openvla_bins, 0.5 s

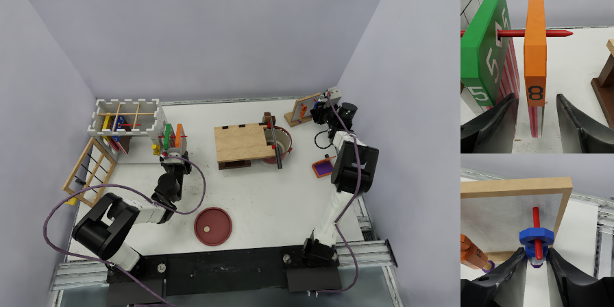R 378 -193 1119, -29 -65 70, 95 -27 14, 19. L -192 -2 966, -1 -88 48, 100 -2 -1, 40. Camera 995, -1 -49 -87

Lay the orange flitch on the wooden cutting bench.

128 128 128 128 128 128 116 127 128 128 127 128 128 0
